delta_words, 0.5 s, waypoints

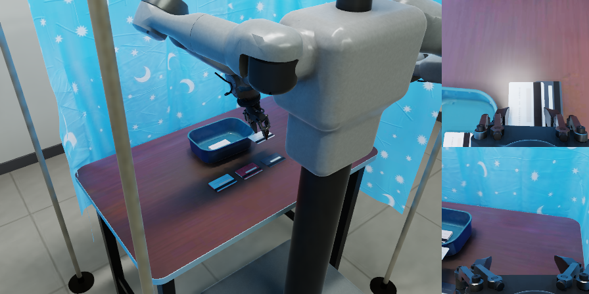R 379 644 1286, -63 58 51, 63 0 78, 89. L 144 765 1183, 27 94 22, 63 1 -78, 53. Camera 865, 0 57 82, 100 0 0

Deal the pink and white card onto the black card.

L right 47 down 77 near 23 tipaway 0 close 7
